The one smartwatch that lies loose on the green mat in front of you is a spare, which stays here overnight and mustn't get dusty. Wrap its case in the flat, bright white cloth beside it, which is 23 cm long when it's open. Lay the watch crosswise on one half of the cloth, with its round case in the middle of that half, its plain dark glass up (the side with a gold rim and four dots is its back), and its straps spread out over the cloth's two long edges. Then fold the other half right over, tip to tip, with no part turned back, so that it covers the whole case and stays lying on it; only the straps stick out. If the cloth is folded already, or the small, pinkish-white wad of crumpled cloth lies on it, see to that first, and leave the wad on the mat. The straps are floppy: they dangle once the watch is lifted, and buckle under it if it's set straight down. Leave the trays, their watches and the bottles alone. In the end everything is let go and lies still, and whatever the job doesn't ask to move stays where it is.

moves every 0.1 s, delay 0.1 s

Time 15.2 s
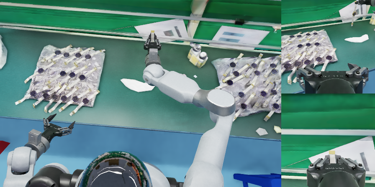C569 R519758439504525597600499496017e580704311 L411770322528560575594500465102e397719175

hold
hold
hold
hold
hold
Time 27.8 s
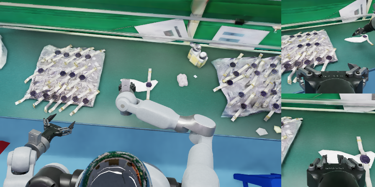C569 R484799382501575566600500499031e567738295 L411770322528560575594500465102e397719175

R488503509494501500500
R490502508495501500500
R491502506496500500500
R493502505497500500500
R494501504e495489510
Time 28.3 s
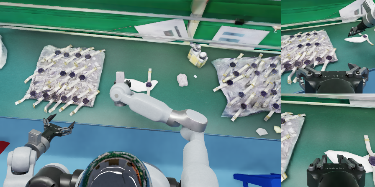C569 R478801386501582558600499499031e558735300 L411770322528560575594500465102e397719175

R494501503498500501500e497487511
R496500504498500500500
R495501504
R494501503498500500500
R496500502e497492507
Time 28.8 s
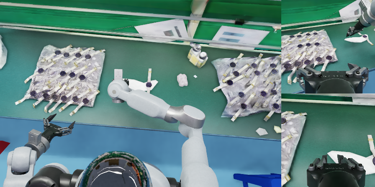C569 R475802387501584555600500499031e556732303 L411770322528560575594500465102e397719175

R499499502e500493506
hold
hold
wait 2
R501508505
R500513510
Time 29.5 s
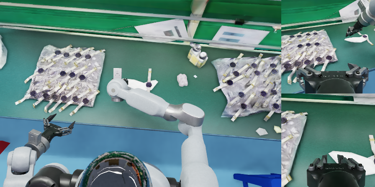C569 R474802388501584554600500499031e555731305 L411770322528560575594500465102e397719175

R501511508
R500510506
R499510505
R499509504e496495504
R499507503e497495504
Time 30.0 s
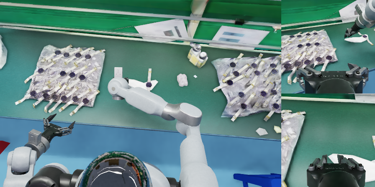C569 R475809391501584554600500498031e552730305 L411770322528560575594500465102e397719175

R500504503
R499504502
R498504501
R499505500
R499506499
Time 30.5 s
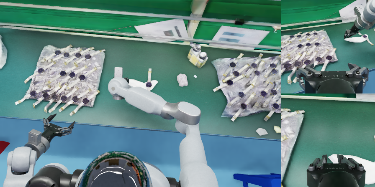C569 R475810393501584554600500498031e552730306 L411770322528560575594500465102e397719175

R499506499
R498504499500499500470
R498502499500499500470
R499501498499500500480
R499501498499500500483
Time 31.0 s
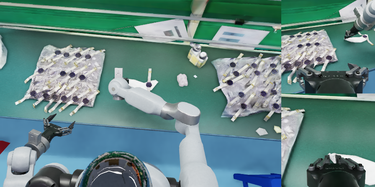C569 R475812393501584554600500499018e551730306 L411770322528560575594500465102e397719175

R499501499500500500483
R499501499500500500483
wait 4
R500492499500500506490 L511503507500501500460
R501483499501500513490 L523506515501502500460
R506479502502500513490 L531507520501503499460
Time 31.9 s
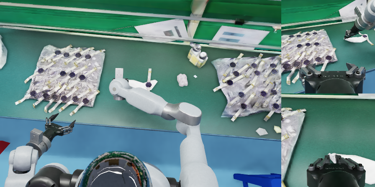C569 R474809392493584554600509499018e556730304 L414772325528560575593501464073e394721178

R508480502501500511490 L532507520501504499460e476510523
R506482501501500511490 L530507519501504499460e473507525
R509482502501501511490 L530509518500503499460
R510482501501500510490 L530510519500503499466
R511481501501500510490 L531509520501503500479e484515530
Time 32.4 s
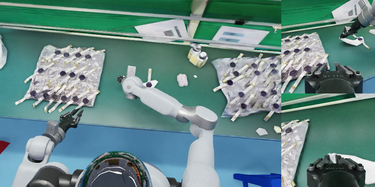C569 R477801392477581554596528499018e570730300 L430775335534559574591500458007e386729190

R508488501501501506490 L518506512500502500493e482503521
R510489501501501506490 L520506510500503500500
R512487500501500509490 L524509516501502500500
R519484502501500510490 L530510519501503499500
R512490501501500506490 L518507512e484503526
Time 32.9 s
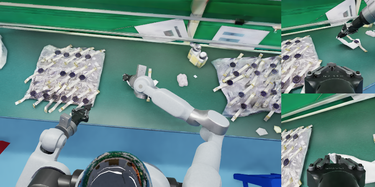C569 R481795392467577555591540499018e579730296 L441778343537557573589500455000e382735201

R512492500501501506490 L517507512500502500500e481500529
R515491499501500508490 L524508516
R523490501501501509490 L530509519500503499500
R515493501501501506490 L519506512e492505526
R513495500501500506490 L517508513500502500500e490502528
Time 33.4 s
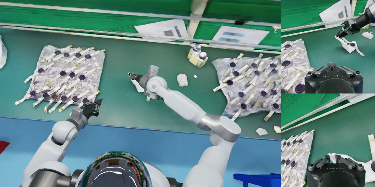C569 R489791391456571556585553499018e590730288 L453782351540557572587499452000e379741217

R515495499501500508490 L524509517501503501500
R524496500501501509490e517504478 L529509520501503500500
R515497500500501506490e510505485 L517508512
R514499500500501506490 L518508512500501500500e496502527
R515499500501500508490 L524509516500502500500e497503535
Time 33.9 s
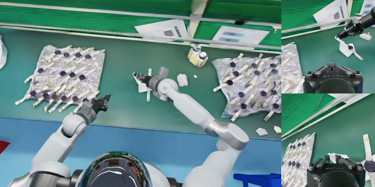C569 R494790390448564556577563500018e596731282 L463785358543556571586500448000e380745229

R523503500501501509490 L529509520501503500500
R516502501500501505490 L517507513
R514503501500500505490 L518508512500502500500e502503524
R513501501501500509490 L523509517500503500500e504503532
R520506500501501509490 L528509521
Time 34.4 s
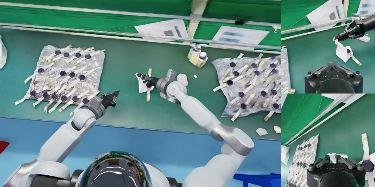C569 R499790390438555556567574501018e600731277 L475788365546555570583500445000e381748243

R514505500500501505490 L517507513500501500500
R512503501500501505490 L518508511500502500500e504500522
R509501501501500508490 L520508515501502500500e504499527
R513505500500501507490 L520507516501502500500
R512505501500501505490 L516508512
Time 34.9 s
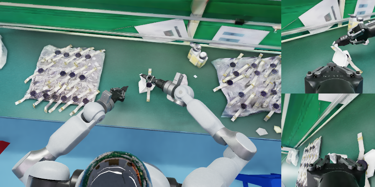C569 R505792389431545557556583501018e602732272 L487791374549554568581500441000e385750256

R507502501500500503490 L510505507
R505501501 L509504506500501500500e498495516
R503499501 L509503506e496493518
R502498502 L506503507501501501500
R502498502 L506504505
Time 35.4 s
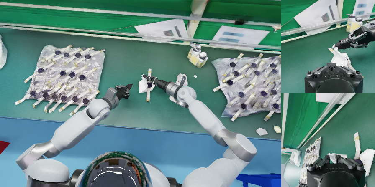C569 R507793389430544557553585500018e602733271 L492793377550553568580500440000e387750263

R502498502 L505503504
R501498501 L506501504500501499500e497494512
R501498501 L505502504e495492514
Re503495503 L502502505
Re503495503 L503503503
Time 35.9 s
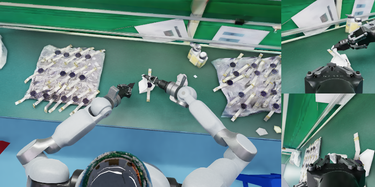C569 R507792390430544557553585500018e602733271 L495793379552553567580500439000e387748267

L503501502
Le498496505
Le497496505
hold
hold
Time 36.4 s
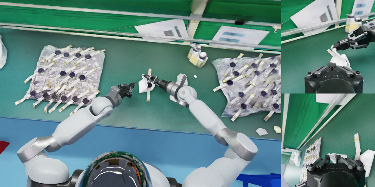C569 R507792390430544557553585501018e602732272 L496794379552553567579500439000e387748269

hold
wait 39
L506505505
L513509510
L518511512
L518511512e514501518
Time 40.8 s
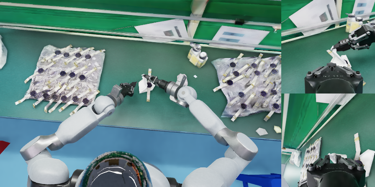C569 R507792390430544557553585501018e602731272 L499796382551553568580500440000e390749272

L517511512e514499519
L516511513
R500500500500500500514 L510508507
R500500500500500500511 L504504502
R500500500500500500509
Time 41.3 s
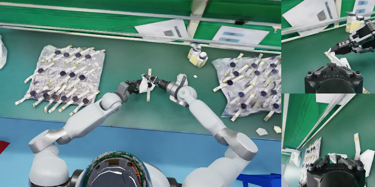C569 R507792390430544557553585501022e602731272 L505800388551553568580500440000e396750278

hold
L502499500
L502499500
hold
R510493492504498494500
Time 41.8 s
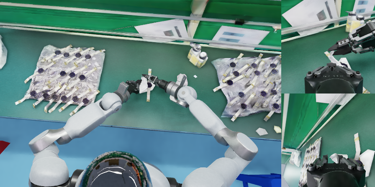C569 R507792390430544557553585501027e603731272 L505800388551553567580500440000e397750278

R519485484508496488500
R525481480510495486500 L506497500
R522480478510494486500 L512494500e504497510
R514488485506496491500 L510495500e502495511
R515490485506496491500 L510496501
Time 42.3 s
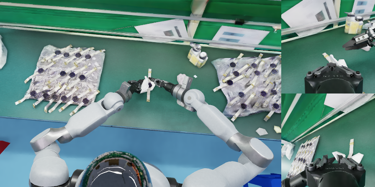C569 R518785382436549559569571517027e613722264 L509799388552553567579500439000e398749280

R522492480509495487500 L513496501
R518494486506497491500 L511497500
R517497485505496491500 L513500500
R522500480508494488500 L516502501e511499511
R520500485506497491500 L515501500e508497512
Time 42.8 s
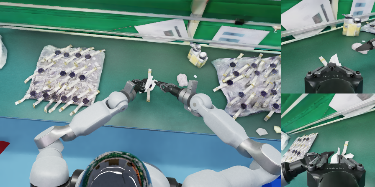C569 R528782374441553561579552532027e620714257 L516798388552553567579499439000e402750284

R518503484506497491500 L514500502
R523503480508495488500 L517502502
R520504483505496491500e507491481 L515501500
R519503483505496491500e506491481 L501492493500501501500
R524503480508496488500 L492482487e483492502
